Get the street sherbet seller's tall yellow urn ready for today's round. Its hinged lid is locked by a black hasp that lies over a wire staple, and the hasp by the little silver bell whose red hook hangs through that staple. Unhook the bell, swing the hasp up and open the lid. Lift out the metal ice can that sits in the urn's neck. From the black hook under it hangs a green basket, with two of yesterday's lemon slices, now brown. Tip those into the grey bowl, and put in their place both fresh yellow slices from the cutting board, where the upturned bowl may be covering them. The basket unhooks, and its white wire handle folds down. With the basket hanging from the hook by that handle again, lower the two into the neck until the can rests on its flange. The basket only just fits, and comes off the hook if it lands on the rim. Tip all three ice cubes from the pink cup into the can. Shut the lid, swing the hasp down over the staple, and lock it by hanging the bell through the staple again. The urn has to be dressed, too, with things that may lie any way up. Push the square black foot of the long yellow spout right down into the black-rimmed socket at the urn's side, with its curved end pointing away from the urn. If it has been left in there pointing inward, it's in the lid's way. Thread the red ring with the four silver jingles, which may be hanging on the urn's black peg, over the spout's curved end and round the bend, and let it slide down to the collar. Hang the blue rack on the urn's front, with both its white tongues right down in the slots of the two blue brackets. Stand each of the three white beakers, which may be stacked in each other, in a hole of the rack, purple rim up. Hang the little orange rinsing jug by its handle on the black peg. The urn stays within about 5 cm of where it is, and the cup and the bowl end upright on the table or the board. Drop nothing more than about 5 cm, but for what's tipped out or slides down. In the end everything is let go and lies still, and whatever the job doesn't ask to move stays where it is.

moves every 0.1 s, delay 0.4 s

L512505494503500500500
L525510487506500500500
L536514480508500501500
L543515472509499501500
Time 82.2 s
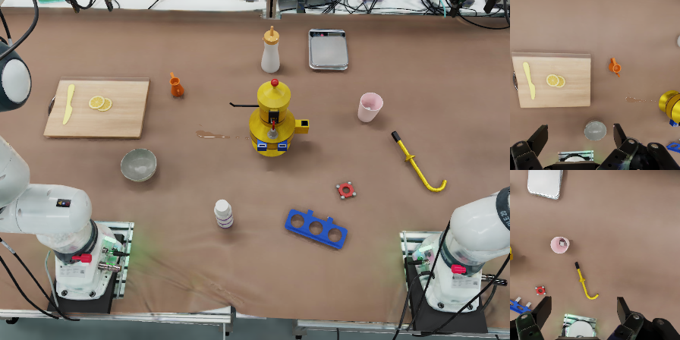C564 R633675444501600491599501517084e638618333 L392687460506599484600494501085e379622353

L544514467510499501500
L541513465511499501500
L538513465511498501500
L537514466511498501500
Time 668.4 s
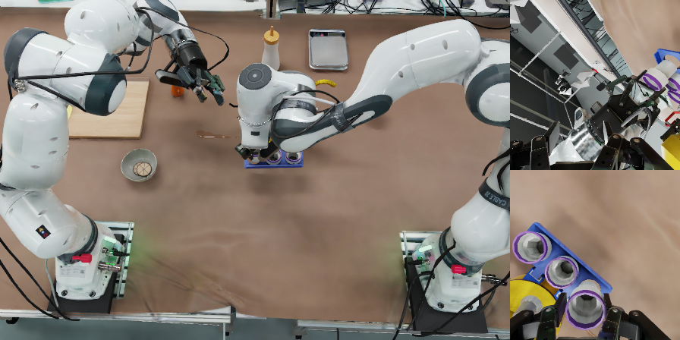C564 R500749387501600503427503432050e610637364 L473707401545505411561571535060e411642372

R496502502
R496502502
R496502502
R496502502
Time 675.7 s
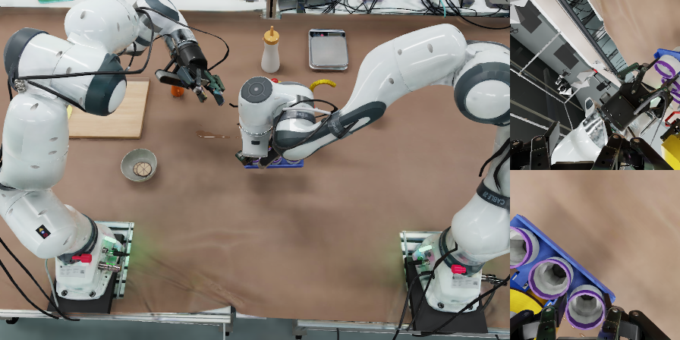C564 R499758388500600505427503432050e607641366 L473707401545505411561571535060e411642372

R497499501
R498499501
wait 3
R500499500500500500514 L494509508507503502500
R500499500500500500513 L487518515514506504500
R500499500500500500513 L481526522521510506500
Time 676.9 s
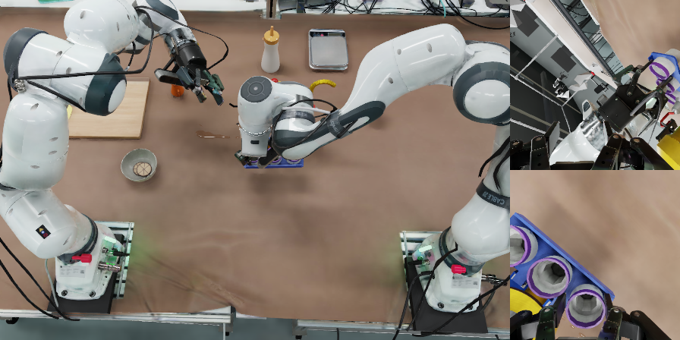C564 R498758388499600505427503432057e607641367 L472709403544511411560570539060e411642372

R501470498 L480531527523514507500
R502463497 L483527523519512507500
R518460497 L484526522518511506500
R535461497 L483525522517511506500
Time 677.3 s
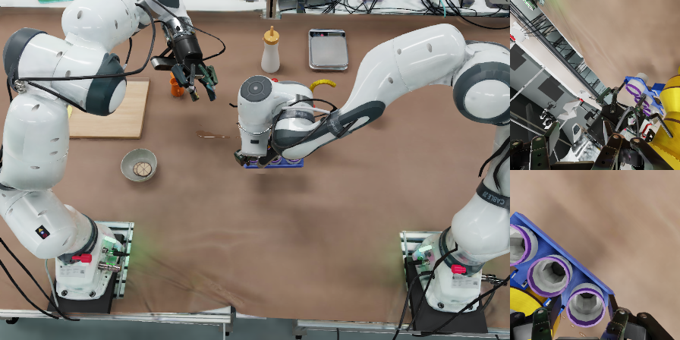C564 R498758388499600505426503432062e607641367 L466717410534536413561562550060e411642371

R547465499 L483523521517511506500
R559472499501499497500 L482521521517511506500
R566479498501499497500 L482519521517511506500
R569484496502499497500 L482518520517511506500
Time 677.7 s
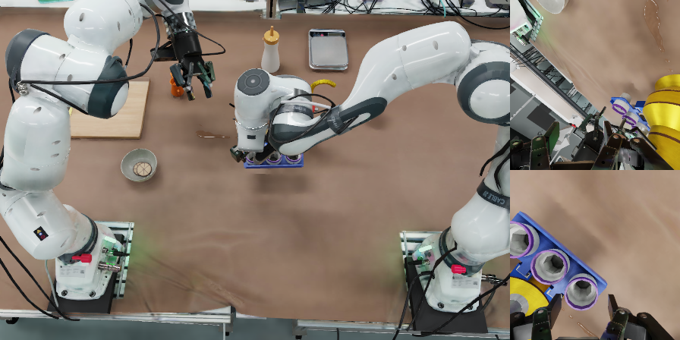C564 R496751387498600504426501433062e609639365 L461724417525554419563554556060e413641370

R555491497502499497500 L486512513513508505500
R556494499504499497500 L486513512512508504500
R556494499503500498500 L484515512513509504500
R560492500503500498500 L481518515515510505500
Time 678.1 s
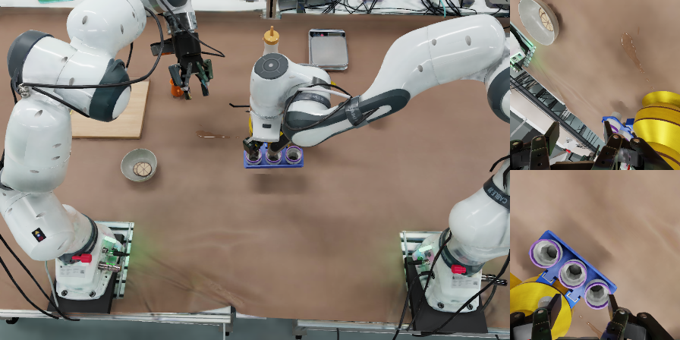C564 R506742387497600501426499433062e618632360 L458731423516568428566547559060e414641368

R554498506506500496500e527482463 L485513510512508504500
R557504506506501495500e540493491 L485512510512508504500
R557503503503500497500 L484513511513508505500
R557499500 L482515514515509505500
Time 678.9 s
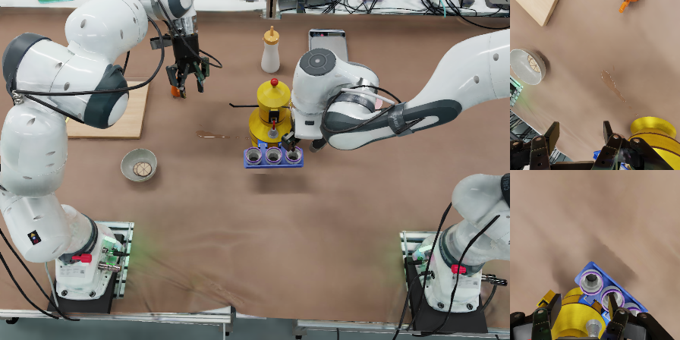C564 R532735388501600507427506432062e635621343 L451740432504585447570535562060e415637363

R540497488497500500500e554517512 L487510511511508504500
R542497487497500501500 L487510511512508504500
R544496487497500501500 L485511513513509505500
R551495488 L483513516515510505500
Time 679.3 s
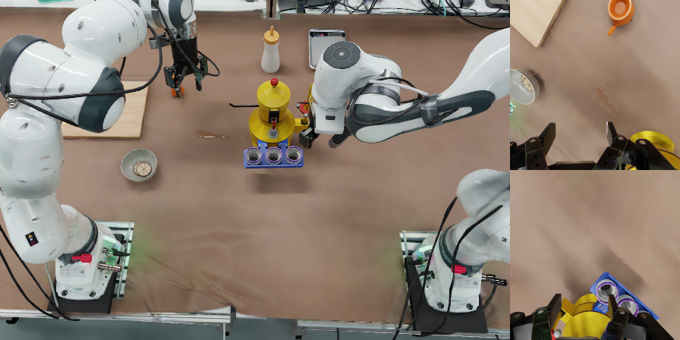C564 R543732389501600505427504432062e650623347 L448745436499591459573529562069e414635360

R541497488 L487508511511508504500
R542497488 L487508511512508504500
R545497488 L486508514513509505500
R551496488e556531488 L485510517515510505500
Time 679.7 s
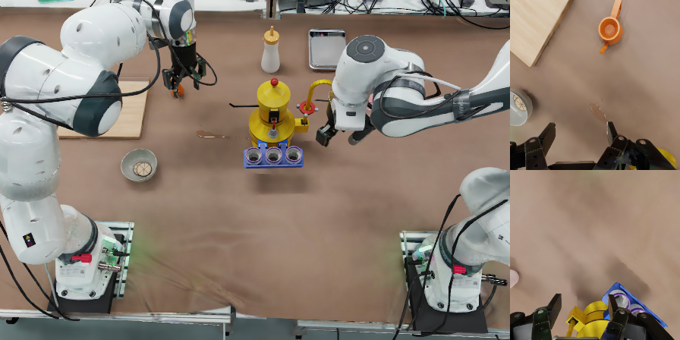C564 R554729388500600504426503433062e664628350 L445749440494595471575524561069e414634357

R540498488e545526491 L489507512511508504500
R526501487498497501500 L486510515514510505500
R514504487498497501500 L483513521518512506500
R509507488499497499500 L480518526522513507500
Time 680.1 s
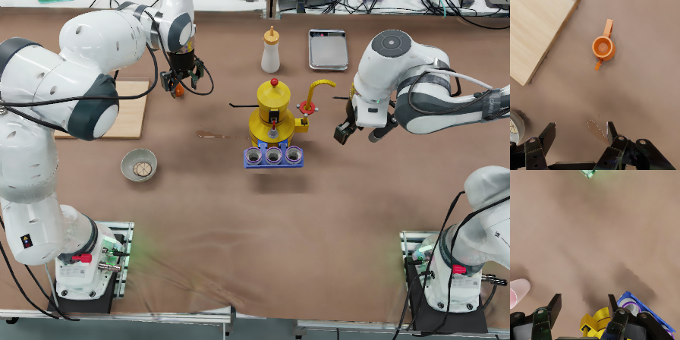C564 R565726388500600503425502434062e677633347 L441754444489598484578518560069e414632354

R507508490499497498500 L479520525524513507500
R507509491500497497500 L480520524523512507500
R507509492500497497500 L483517522520511506500
R507509492500497497500 L486515521517509506500
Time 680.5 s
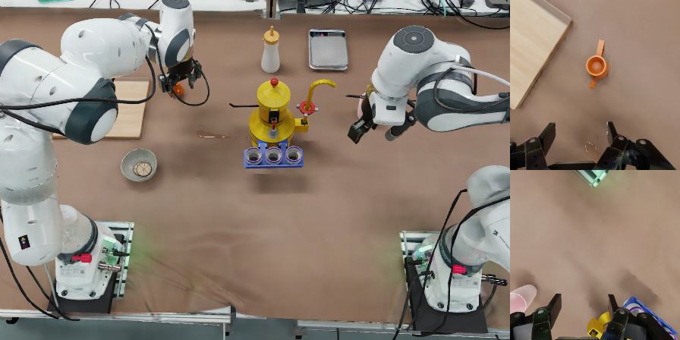C564 R572724387498600502425500434062e687639346 L437759450485599501582512556069e414631352

R507509492500497497500 L491510519512506506500
R507509492500497497500 L493508519511505506500
R507509492500497497500e502501499 L495507520510504506500
R506507493500498498500e502501499 L495507520510504506500
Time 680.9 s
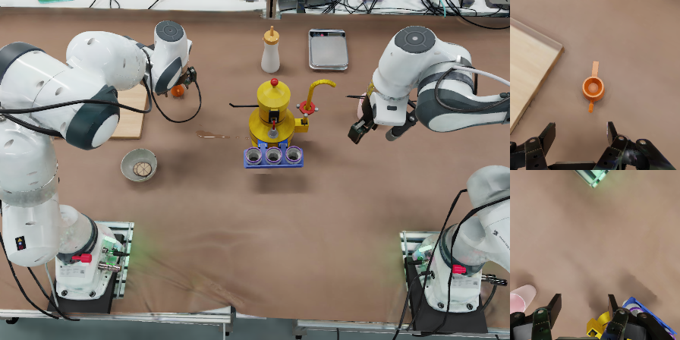C564 R572724387498600502425499434062e687640346 L432765455484596524588503548069e416631350

R504504496 L495507519509504506500
R503502497 L495507518509504506500
R503501498 L495507518508504505500
R503501498 L496506517508504505500
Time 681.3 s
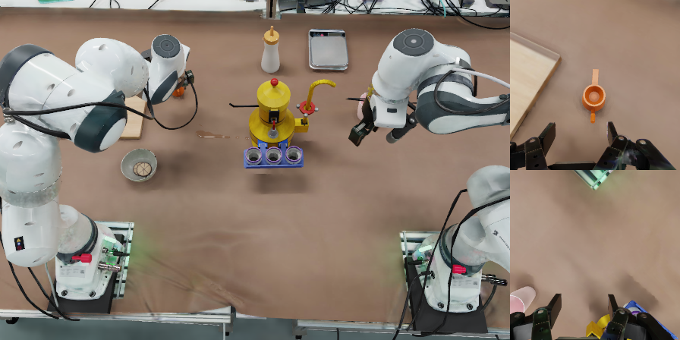C564 R572725385499600501426500433062e687640346 L429768457483593534590500544069e419633350

R502501498 L496505516507503505500
R502501498 L498503514505502504500
R502501498 L500502512504502504500
R502501498 L501501511503501504500
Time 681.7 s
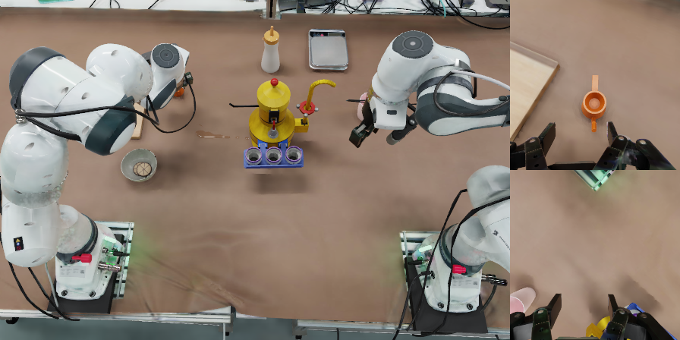C564 R573725385500600501426501433062e687640346 L428770460483590541591499541069e422636350

R502501498 L502500510502501503500
R502501498 L502500510502501503500
L501500510502501503500
L501500510502501503500
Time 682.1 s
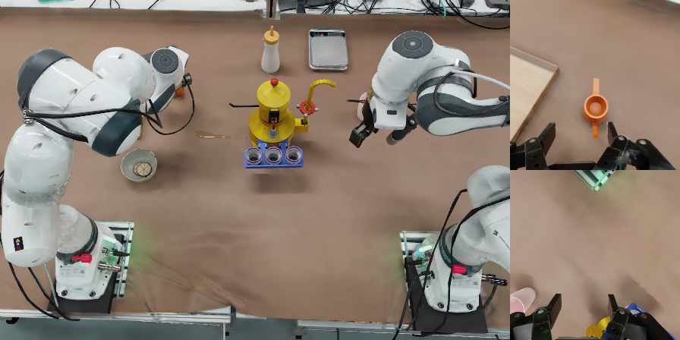C564 R573725385500600501426501433062e687640346 L427771461482588544592498540069e424637351

L501500510502501503500
L501500510502501503500
L501500510502501503500
L502500510502501503500
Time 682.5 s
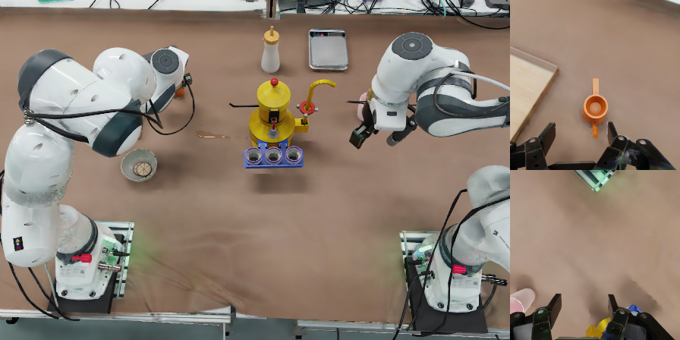C564 R573726384500600501426501432062e687640346 L427771461482588544592498540069e424638351

L502500509502501502500
L502500507
L502500505
L501500504
L502499504
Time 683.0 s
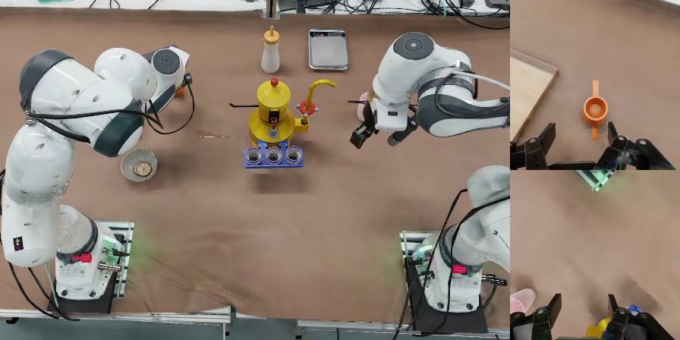C564 R573726384500600501426501433062e688640346 L427771462481588545592499540069e425638351

L501499504
L501499503
L501500503
L501500502
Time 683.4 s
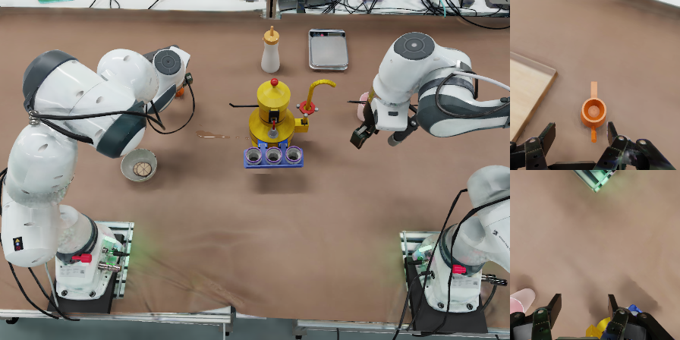C564 R573726384500600501426501432062e688640346 L427771463481587545592500539069e426639351

L501500502
L501500502
L500500502
L500500502
L500500502
L503510508
L505518514
L506524517
L503526518
L500525516
L498521514
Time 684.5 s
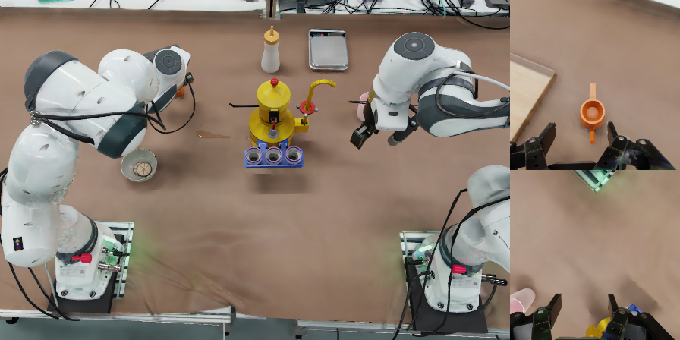C564 R573726384500600501426501432062e688640346 L427771464481587546592500539069e426640352

L499516511
L500513509
L501511507
L501509505
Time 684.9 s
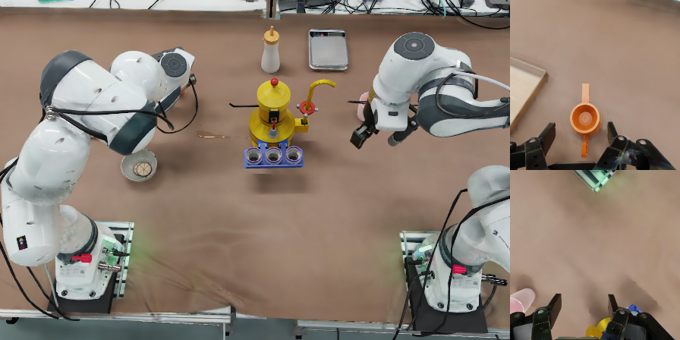C564 R573726384500600501426501432062e688640346 L428778467480586546592501539069e429645356

L501509505
L500509506
L501508505
L501506504
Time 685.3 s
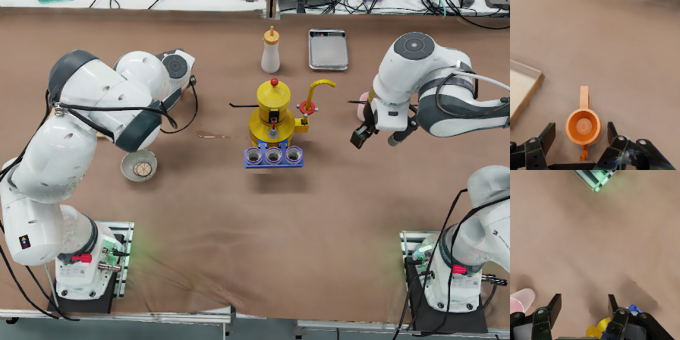C564 R573726384500600501426501432062e688640346 L427781470479586546592501539069e430648359

L502504503
L502503502
L502503502
L502503501
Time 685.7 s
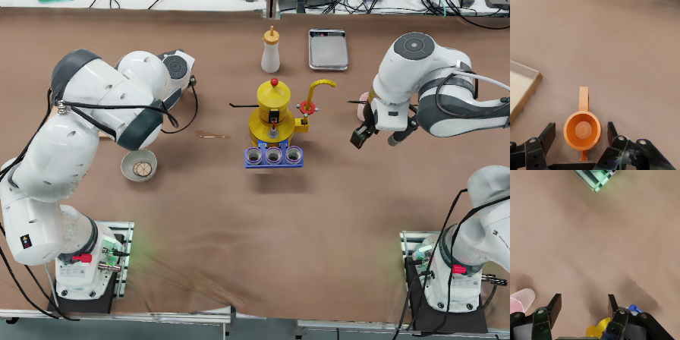C564 R573726384500600501426501432062e688640346 L427783470479586546592501539069e430649361

L502503501
L502503501
L502503501
L501503501
L501502501
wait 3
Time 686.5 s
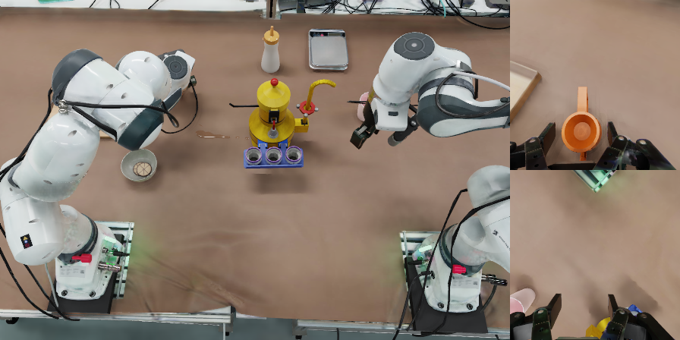C564 R573726384500600501426501432062e688640346 L427784471480586546592501539069e430649361

L501500500500501499460
L501500500500501500460
L500500500499501500460
L499500500499501500460
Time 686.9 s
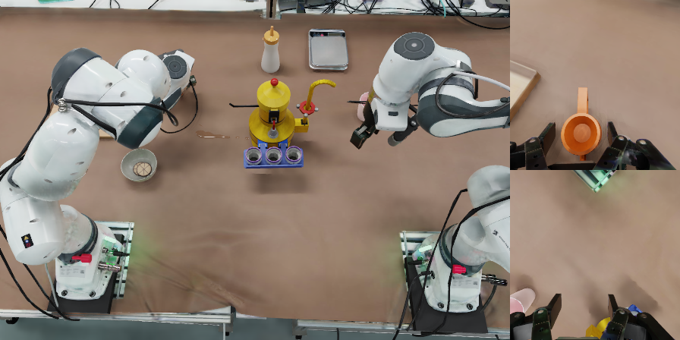C564 R573726384500600501426501432062e688640346 L427784471480586546592500539069e430650362

L499500500499501500460
L499500499499501500460
L499500499499501501460
hold
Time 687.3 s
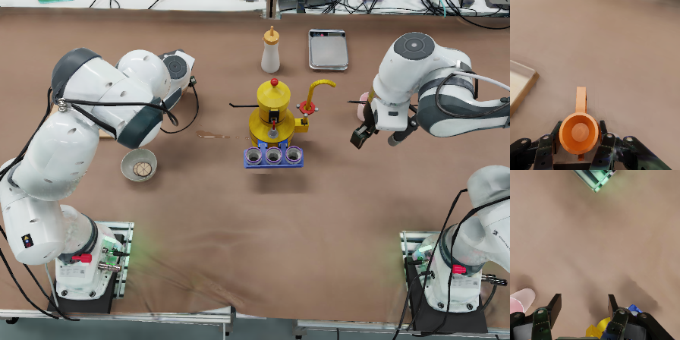C564 R573726384500600501426501432062e688640346 L428784471481586546592500539048e430650362

hold
hold
hold
hold
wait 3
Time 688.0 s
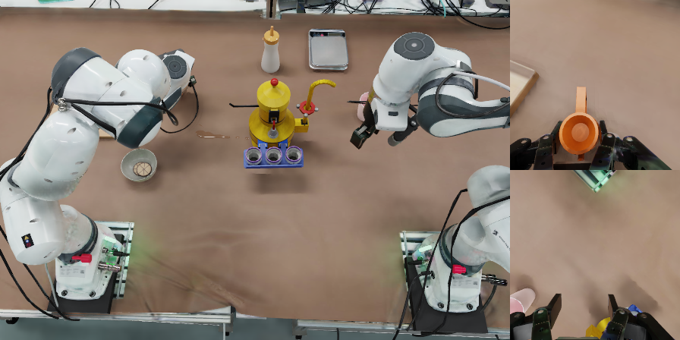C564 R573726384500600501426501432062e688640346 L427784471481587546592500539048e430650362

hold
L500485499
L501470499
L502460487494501498490
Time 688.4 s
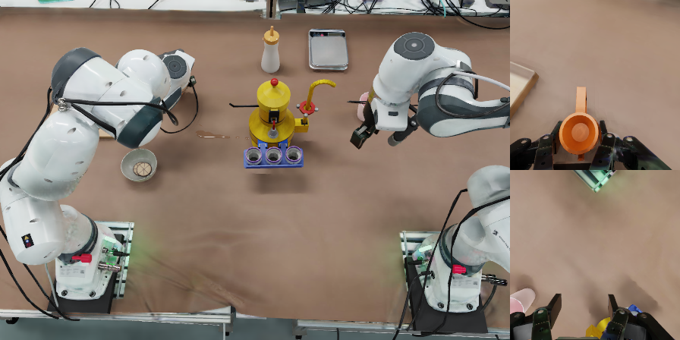C564 R573726384500600501426501432062e688640346 L427784471481587546592500538048e430650362

L504453474488503495490
L505455460482504491490
L503458450478505489490
L501468458483504489490
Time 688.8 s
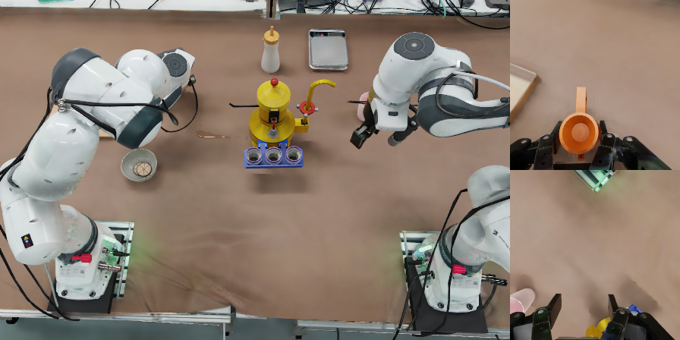C564 R573726384500600501426501432062e688640346 L427782472479587546592502539048e429648362

L501470457484505489490
L501473454484505489490
L503479457486505491490
L504476456490505492490
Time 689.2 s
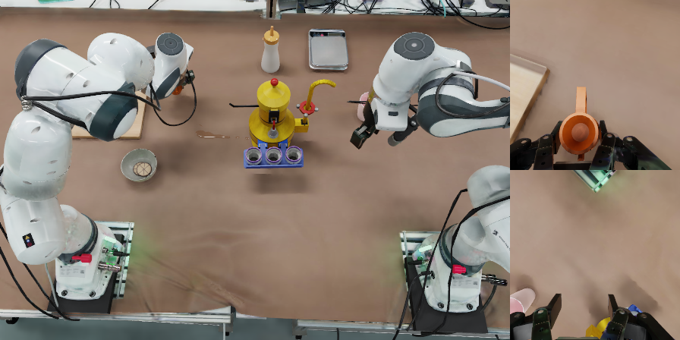C564 R573726384500600501426501432062e688640346 L428773464483594531593505535048e419638358

L503474455495505492490
L503472450497506492490
L501476458498504494490
L501474456506505496490
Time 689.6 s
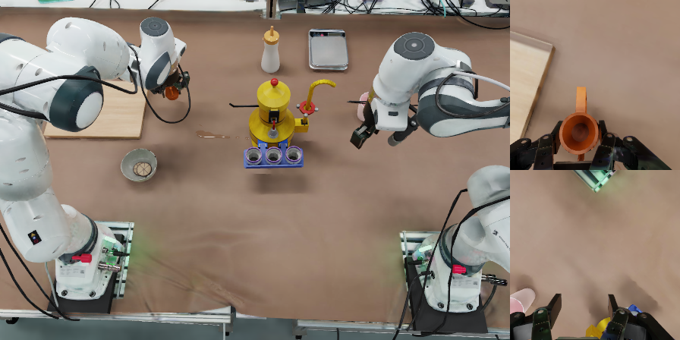C564 R573726384500600501426501432062e688640346 L428767453491599515595504530048e406629356

L501473456514506499490
L503476460515504499490
L515476459519504497490
L523476463521505496490
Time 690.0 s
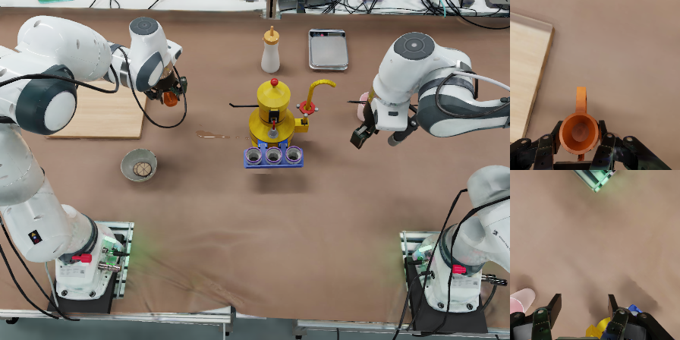C564 R573726384500600501426501432062e688640346 L429762443497599511597500526048e398624350

L535476470525505497490
L545477474526506497490
L537481481520504497490
L539482486520504498490
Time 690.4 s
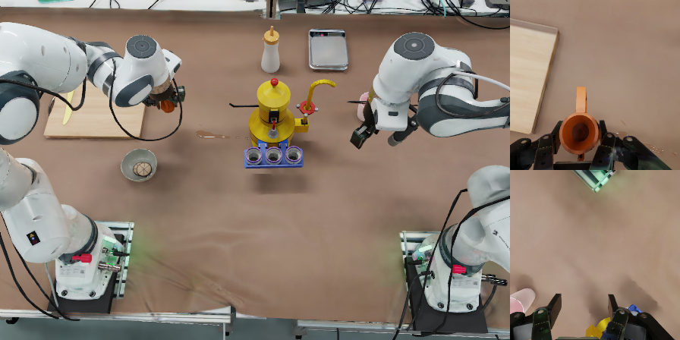C564 R573726384500600501426501432062e688640346 L429757434494596526598501519048e387619342

L538482488521504500490
L528483494518503500490
L534480495520503500490
L538479496522504501490
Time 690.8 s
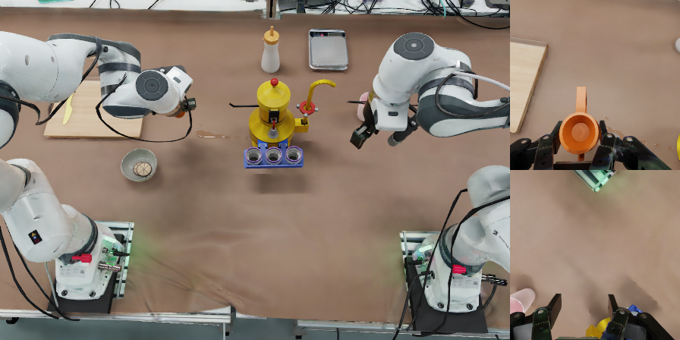C564 R573726384500600501426501432062e688640346 L439754427496588547599497513048e383618337

L532482497518503500490
L539482494520504501490
L541484494521504501490
L535488497518504501490
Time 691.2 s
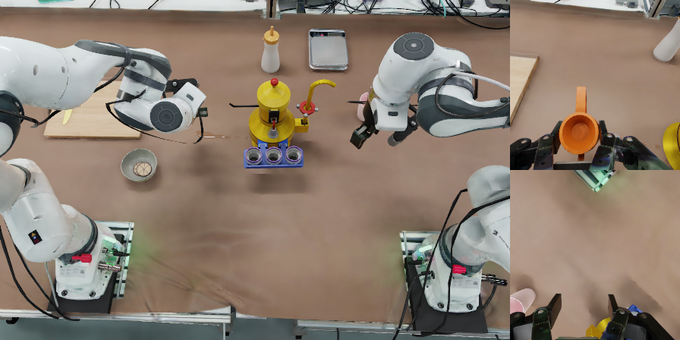C564 R573726384500600501426501432062e688640346 L448751424496579562600498509048e385618336

L537492496516504500490
L535495499513504500490
L532496501512503500490
L530496502511503499490
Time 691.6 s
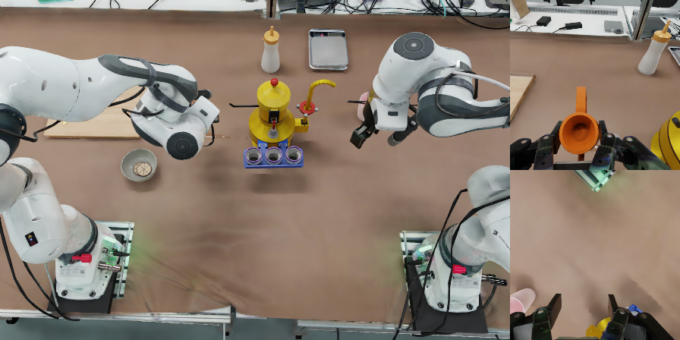C564 R573726384500600502426501432062e688640346 L457746421495565576600500506048e388618334

L524497502508503498490
L521499502506502497490
L519499503504502497490
L518499503504502497490
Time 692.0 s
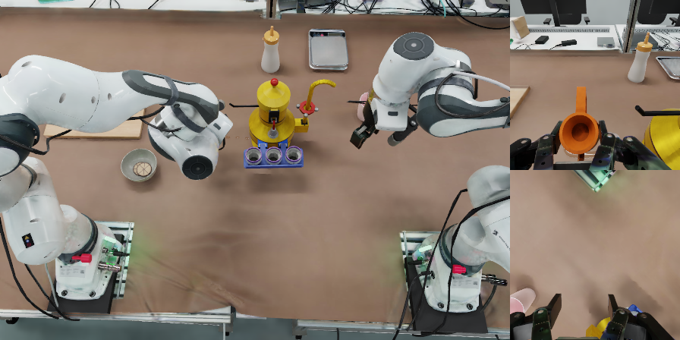C564 R573726384500600502426501432062e688640346 L464745419495556583600503504048e394619334

L519499503503502497490
L519500502503502497490
L519500501503502496490
L516500501503501497490
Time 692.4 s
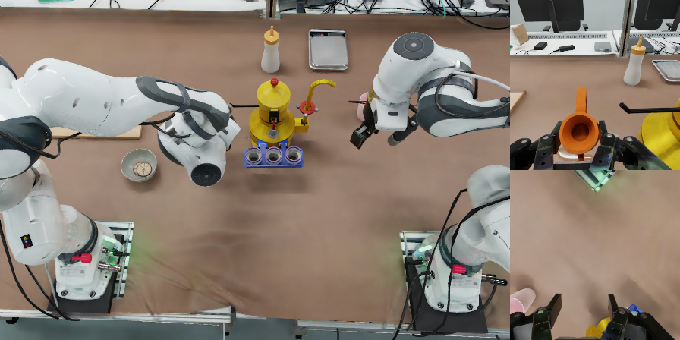C564 R573726384500600502426501432062e688640346 L468745419495552585600503504048e398620334

L513500500503501497490
L510499500502501497490
L509499499502501496490
L508498499502501496490
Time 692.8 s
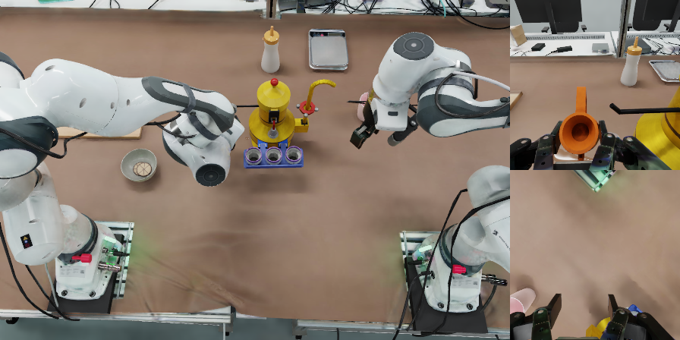C564 R573726384500600502426501432062e688640346 L471745420496552585600503503048e401621335

L508498499502501496490
L508498499502501496490
L508498499502501496490
L508498499502501496490
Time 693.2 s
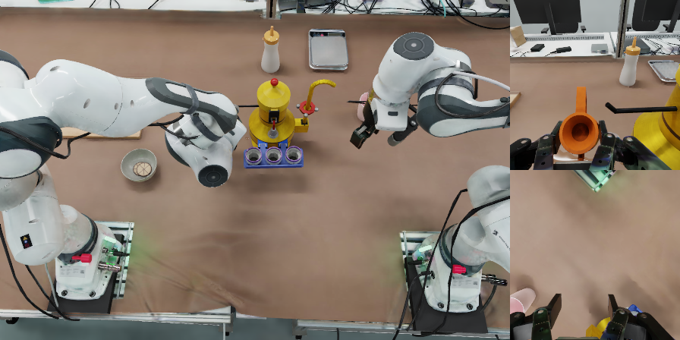C564 R573726384500600502426501432062e688640346 L472746420496551586600504503048e402621335

L508498499502501496490
L508498499502501496490
L507498500502501497490
L505499501
L503499501
L502500502
L501499502
L501499502
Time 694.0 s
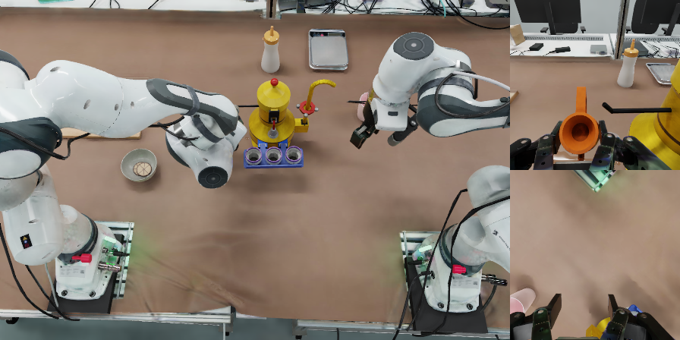C564 R573726384500600501426501432062e688640346 L474745419497551586600501503048e402621335

hold
hold
hold
hold
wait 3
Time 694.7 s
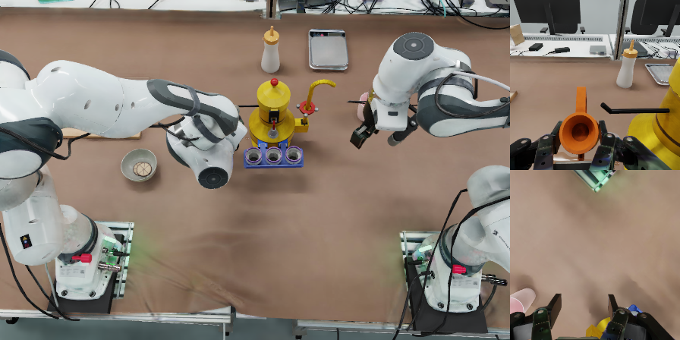C564 R573726384500600501426501432062e688640346 L474745419498550586600500503048e402621335

L503504501499500499490
L507506503499501497490
L511507503498501497490
L513509502498500497490
